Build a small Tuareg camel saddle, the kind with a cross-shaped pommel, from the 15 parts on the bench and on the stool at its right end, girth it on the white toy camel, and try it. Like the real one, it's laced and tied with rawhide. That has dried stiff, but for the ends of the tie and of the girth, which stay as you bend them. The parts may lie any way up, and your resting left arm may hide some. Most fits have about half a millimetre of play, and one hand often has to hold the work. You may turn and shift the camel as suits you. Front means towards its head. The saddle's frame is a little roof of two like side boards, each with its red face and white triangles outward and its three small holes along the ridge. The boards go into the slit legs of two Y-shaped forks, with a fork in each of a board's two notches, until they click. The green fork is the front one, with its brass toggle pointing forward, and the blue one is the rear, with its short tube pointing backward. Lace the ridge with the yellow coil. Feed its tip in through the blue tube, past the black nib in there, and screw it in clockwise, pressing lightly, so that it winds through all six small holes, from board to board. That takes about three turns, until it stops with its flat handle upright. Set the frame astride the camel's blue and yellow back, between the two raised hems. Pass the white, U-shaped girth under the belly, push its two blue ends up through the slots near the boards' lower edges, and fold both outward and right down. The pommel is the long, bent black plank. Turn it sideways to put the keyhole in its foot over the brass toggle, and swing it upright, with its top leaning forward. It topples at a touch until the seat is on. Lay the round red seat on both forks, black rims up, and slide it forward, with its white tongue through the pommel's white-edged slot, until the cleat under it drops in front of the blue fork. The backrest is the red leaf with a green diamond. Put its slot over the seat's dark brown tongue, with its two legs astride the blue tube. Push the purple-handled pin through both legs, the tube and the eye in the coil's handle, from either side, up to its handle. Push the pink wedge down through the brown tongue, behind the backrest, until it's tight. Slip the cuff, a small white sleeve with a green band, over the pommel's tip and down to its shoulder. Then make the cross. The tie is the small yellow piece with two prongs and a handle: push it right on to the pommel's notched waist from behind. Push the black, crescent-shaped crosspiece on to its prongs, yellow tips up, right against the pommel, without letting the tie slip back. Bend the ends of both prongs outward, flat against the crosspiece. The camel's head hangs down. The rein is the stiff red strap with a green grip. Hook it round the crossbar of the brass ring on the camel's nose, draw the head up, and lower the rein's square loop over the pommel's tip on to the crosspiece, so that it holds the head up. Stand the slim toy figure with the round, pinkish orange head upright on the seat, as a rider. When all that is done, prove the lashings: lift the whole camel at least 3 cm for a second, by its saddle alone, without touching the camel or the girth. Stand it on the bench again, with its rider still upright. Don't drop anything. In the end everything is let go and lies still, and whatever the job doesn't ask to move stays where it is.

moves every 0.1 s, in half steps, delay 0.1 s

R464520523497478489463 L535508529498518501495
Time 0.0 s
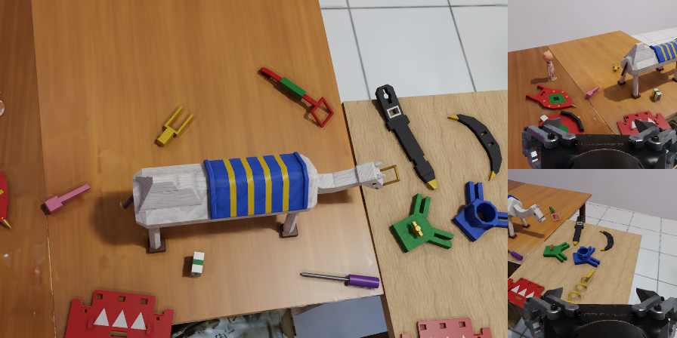C568 R661672266463559572588498548104e660628129 L442668252526556579594505466103e476645125

R430540548494454479463 L568516560493538502495
R409544561490444476472 L586514577493546504500e382470553
R414548558491446474490 L581512578493544504500e381464563
R412548557491444474500 L582512576493542504500
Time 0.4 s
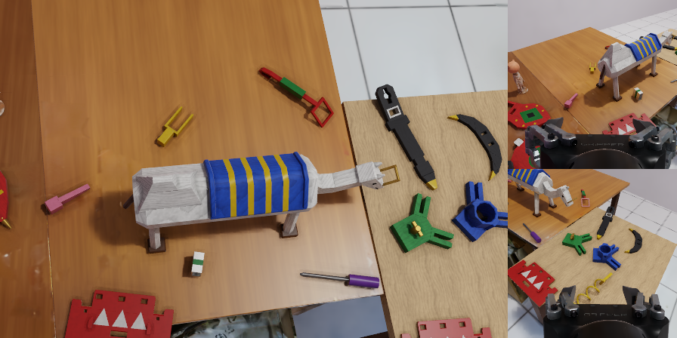C568 R647679274453568556569489572068e675624144 L455670263542559568583505444099e462642133

R415550556491444474500 L580506582494540505500
R418550557491446474500 L580502582496538507500
R424548553492450477500 L578500581497538510500e409452617
R458528538494468484500 L548500550498522506500e438456569
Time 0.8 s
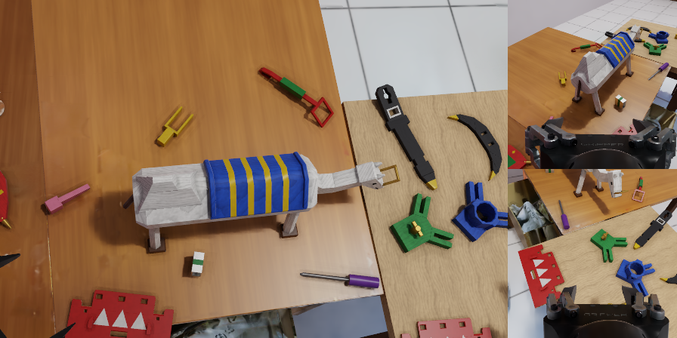C568 R628691286449581528528485595067e691616178 L473671281558564550561506421099e442636153

R457528539494468484500 L544502548496522507500
R466520532498476487500 L533506531494516505500
R441522545498468487500 L544494550498520508500
R432536555494454477500 L565502563495528511500
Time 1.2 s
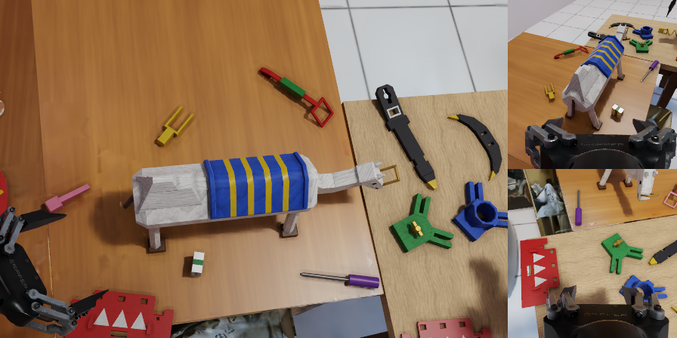C568 R621696292455588515506486599067e686622201 L481672289561568541550506414099e434629172

R405540566492446479500 L581496578495534515500e491484652
R415540571492448477500 L583494581493532517500e507484659
R419544570493448475500e401498660 L584498577491532518500
R434534554494460479500e420476629 L583500570490528520500
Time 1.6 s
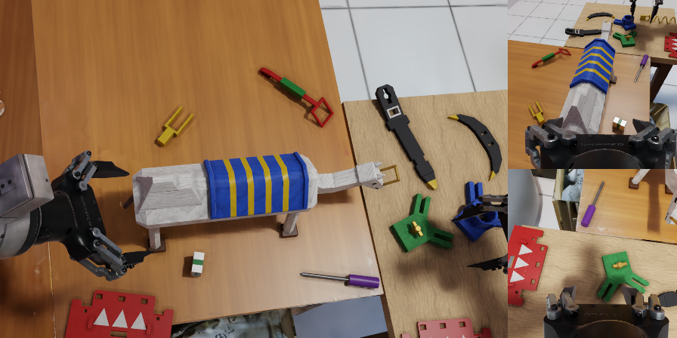C568 R602706303468594494465494593067e670631227 L497673303560577522528506404099e435627198

R461526541495470482500 L579502563490524520500
R487516521497486491500 L564504544491520518500e531460607
R496506507 L549504533492514514500e521452583
R506500502e512474510 L515504519495506511500
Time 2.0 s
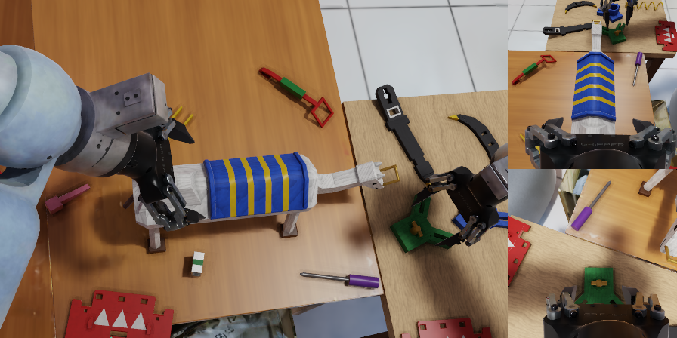C568 R597709308476596488453499588067e660628241 L510674312552585508513502401099e442625220

Re512474510 L505502506
R508500502 L496502501
hold
hold
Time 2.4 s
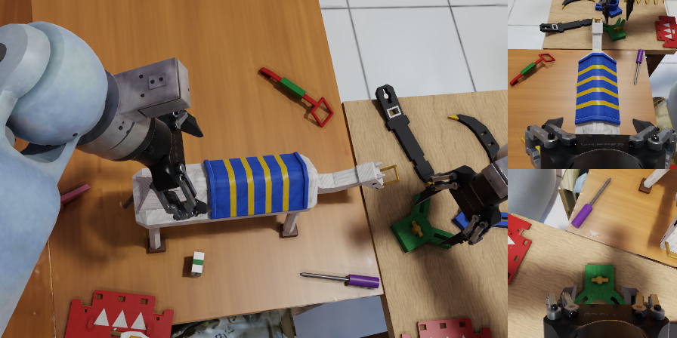C568 R598709308477596488453499588067e661626242 L511674313551586507512501401099e443622224

hold
hold
hold
hold
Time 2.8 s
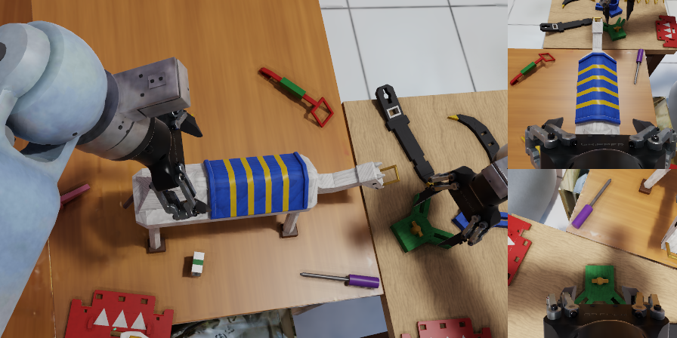C568 R598709308476596488453499588067e661626242 L511674313550586507512501401099e443622224

hold
hold
R494522500 L508522500
R489546501 L518542501
R488552492 L526558497
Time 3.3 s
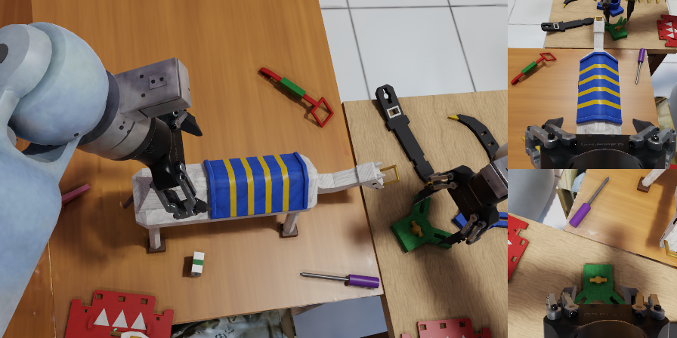C568 R597712309476596489453499588067e660626243 L513677314550586507513501401099e444622225

R490542491e495492509 L526560497e502504501
R495522496e502478513 L523554499e499496502
R504506499 L517548499499500502500
R504500501 L518536503
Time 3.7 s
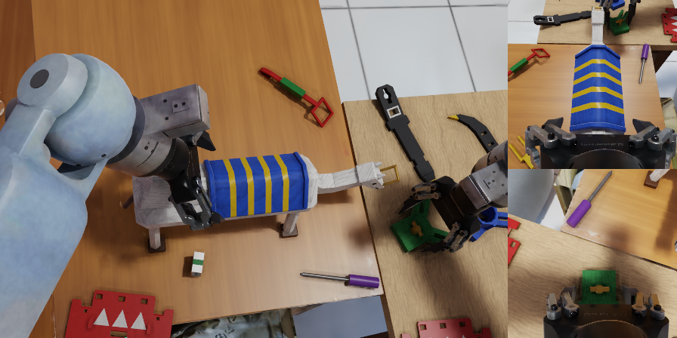C568 R596718308476596488453499588067e659625244 L517688314550586507513501401099e446624225

L521532500
R498500499499498502460e503484509 L511520499501500498460
R498500499499498502460e503484509 L504508499501500498460e494494498
R506500502501500498460 L500502500500498500460e494490500
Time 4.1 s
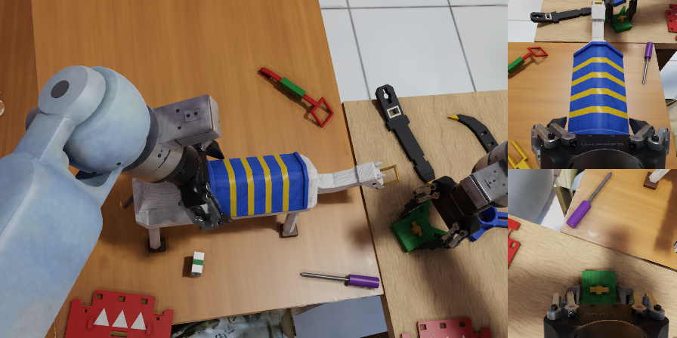C568 R595718308475596488453499588052e660624245 L520692314551586507513501401086e447626226

R500500500500500500460 L498502499499500502460
R498500499500500500460 L498500499500500500460
R498500499500500500460 L498500499500500500460
R498480499
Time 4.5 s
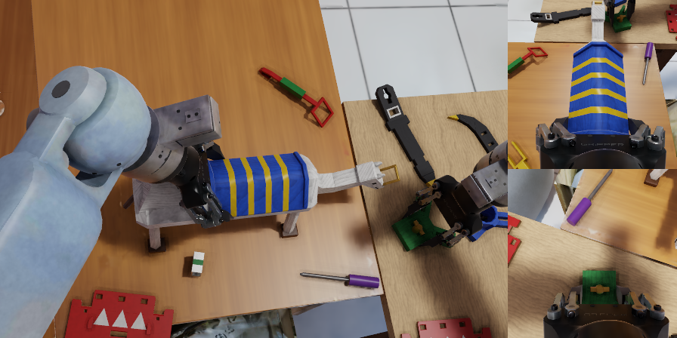C568 R596718308476596488453499588048e660623245 L520692314550586507513501401082e446625226

R498462499
R499450502
R497452503
R497460503e513462512 Le491484502
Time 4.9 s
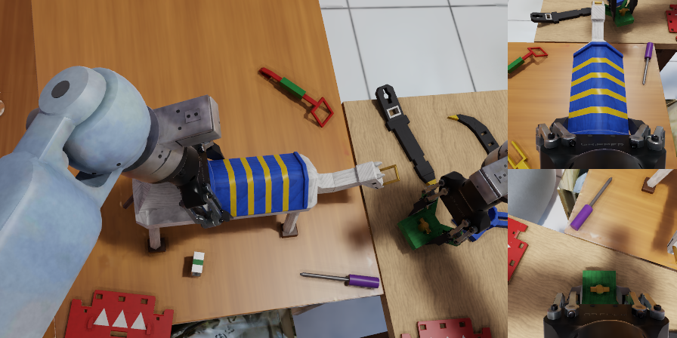C568 R596710307477596488453500588048e662620245 L520692314550586507513501401082e446624226

R497468503e513458514 Le491482503
R505476504
R502480501
R498484499
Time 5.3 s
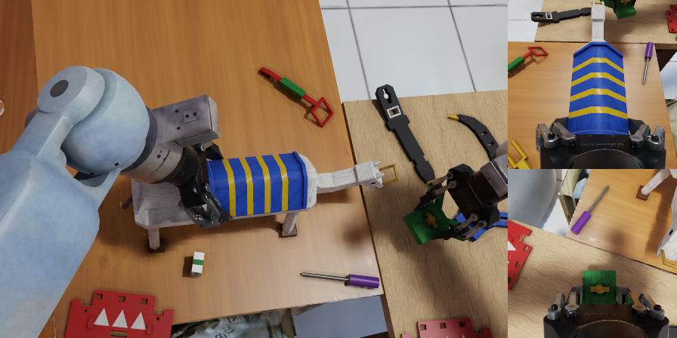C568 R596705308476596488453499588048e664614247 L519692314550586507513501401082e445623226

R498486499e505472510
R499486502e505468510
R505486504 Le493484504
R501488502 Le491482503
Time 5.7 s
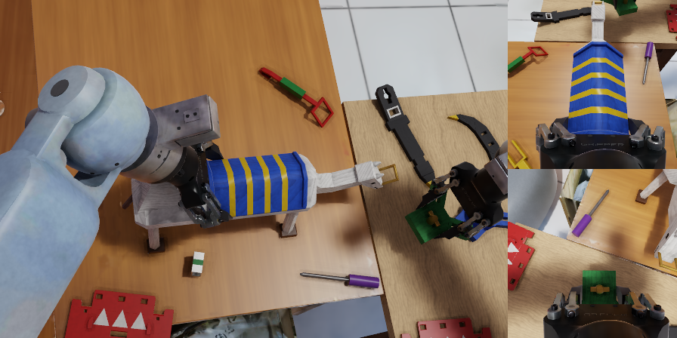C568 R596703308476596488453499588048e665611248 L519692314551586507513501401082e445622226

R500492500
R500494500e502480507
Re502482507
hold
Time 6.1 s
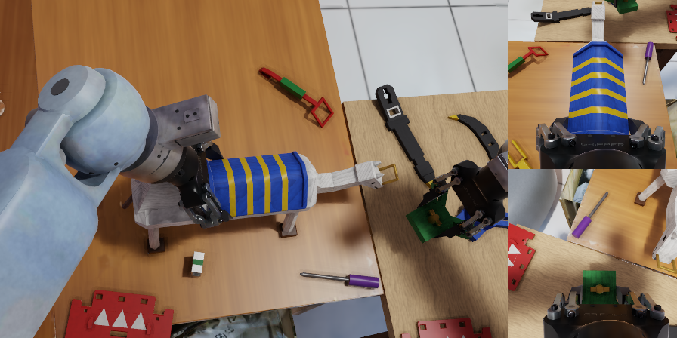C568 R596702308476596488453499588048e666609248 L519692314550586507513501401082e444621227

hold
hold
hold
hold
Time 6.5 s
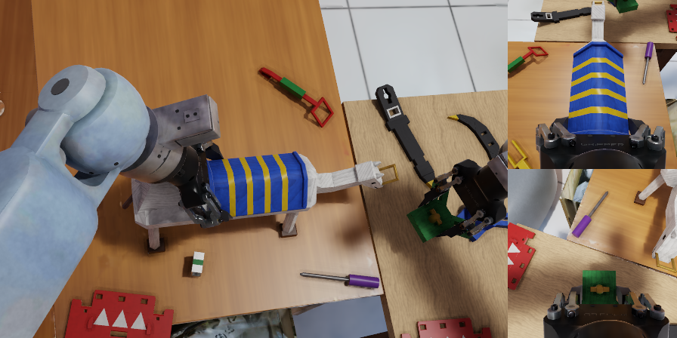C568 R596702308476596488453499588048e666608248 L519692314550586507513501401082e444620227

R509472497 L509500498500504500490
R516444494 L515500498500510500490
R518426497 L521500498500512500490
R506448500 L518500497500508500490
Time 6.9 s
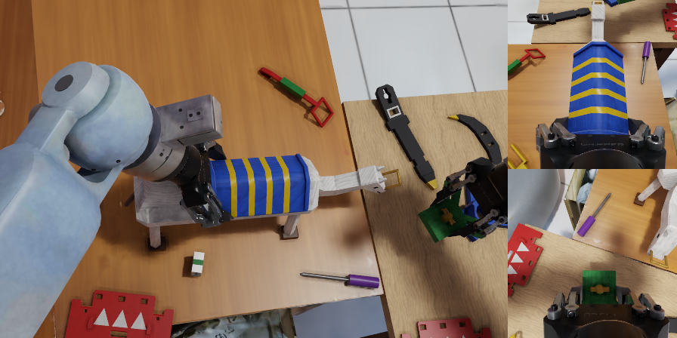C568 R599693307477596488453500588048e669604247 L521692314550586505508501400082e445620228

R507456498e513460500 L516500496500506500490
R510456495e515454500 L516500496500508500490
R516454501 L518500497500508500490e504486514
R509464497 L515500498501506498490e502484513
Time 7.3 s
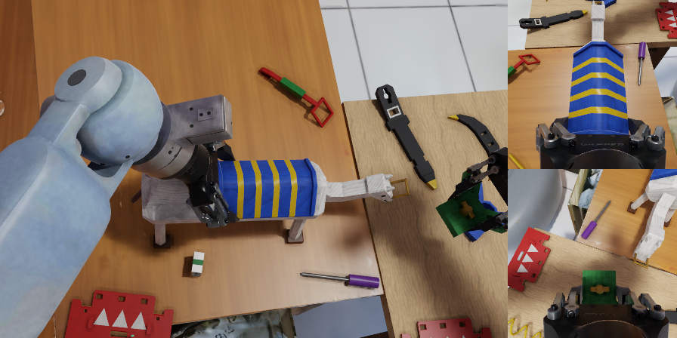C568 R601684307476596488453499588048e672598246 L523692313551586503504501400082e446619230

R506474495 L511500499500506500490
R504478499e506468502 L506500500
R502480501e503462503 L507500498
R506488502 L507500498
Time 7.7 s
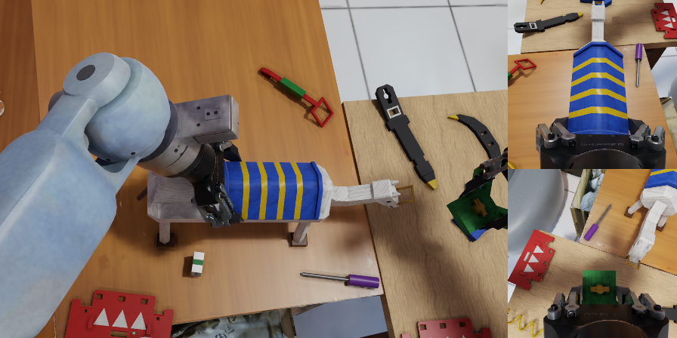C568 R602680306476596488453499588048e673594246 L524692313551586502502501400082e447618232

R502496499 L511500497500506500490
L516500496500508500490
Re498476506 L518500497500508500490e506486514
Re496470507 L515500498500508500490e504484514
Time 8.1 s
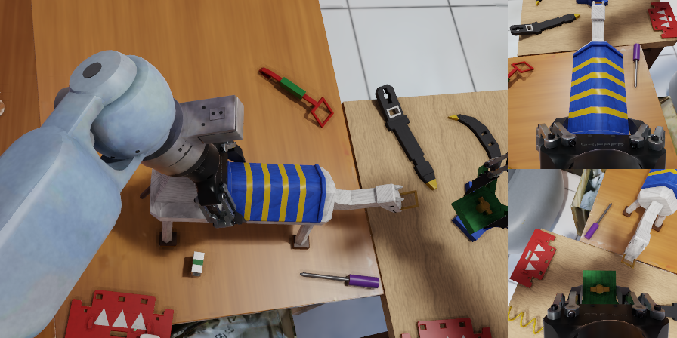C568 R602679306476596488453499588048e673591246 L526692313551586500498501400082e448617233

L513500498500508500490
L511500497
L509500498
Re496482505 L507500498
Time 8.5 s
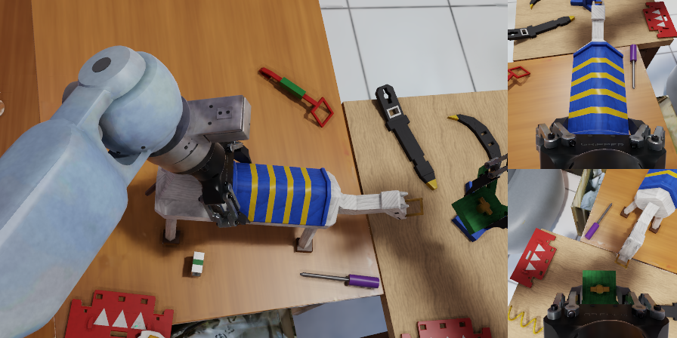C568 R602679306476596488453499588048e673588246 L527692313551586498495501400082e448615235

Re496484505 L507500498
L507500498
L506500500
L506500500
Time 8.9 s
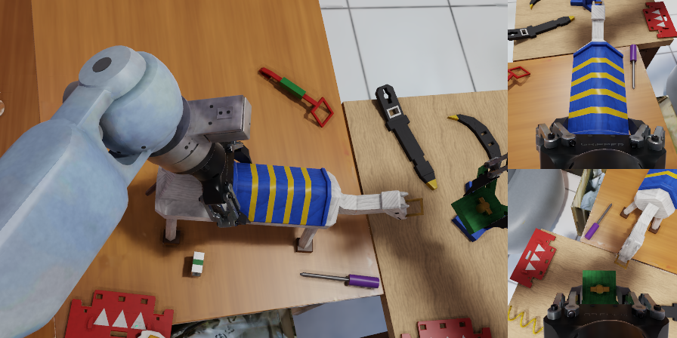C568 R602679306476596488453499588048e673587247 L527692313551586498495501400082e448615235

L504500499
hold
hold
L502500501500500500522
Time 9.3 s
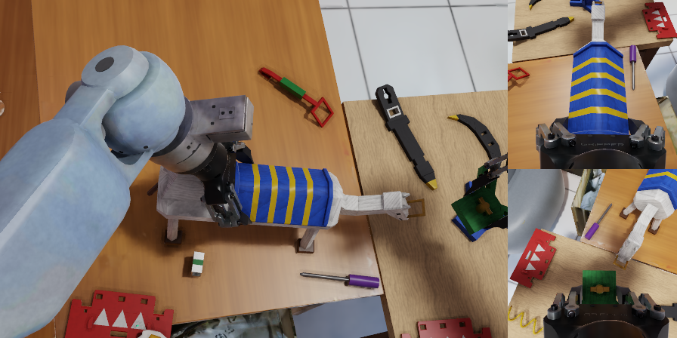C568 R602679306476596488453499588048e673587247 L528692313551586498494501400082e449616235

L502500501500500500522
L500500500500500500519
L496500501500500500507
L496500501
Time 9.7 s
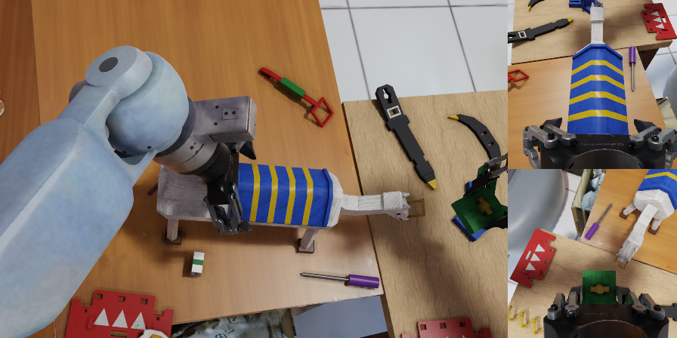C568 R602679306476596488453499588048e673586247 L529692312551586498494501400102e449616235

L496500501
L496500501
hold
hold
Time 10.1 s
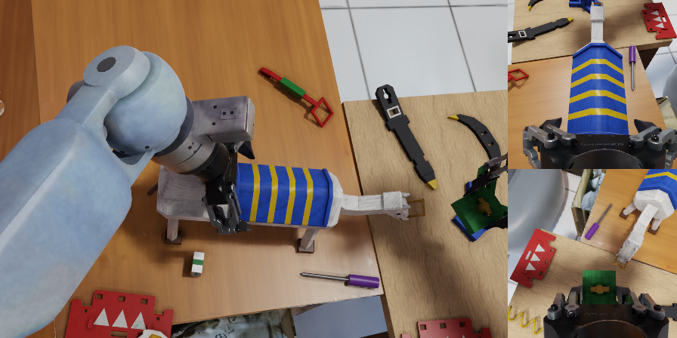C568 R602679306476596488453499588048e673586247 L528692312551586498494501400102e448615235

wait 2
L485474500
L470446502
L460428507
L463424506
